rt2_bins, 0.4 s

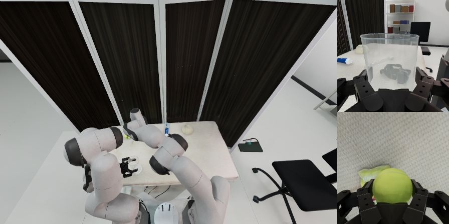R 565 218 100, 0 0 -100, -88 47 0, 60. L 276 214 144, 29 -95 -12, -95 -30 0, 71. Camera -122 -7 1097, 71 -3 -71, -3 -100 1

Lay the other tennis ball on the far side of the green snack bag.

0 152 88 122 128 128 128 195 128 128 128 128 128 128 162
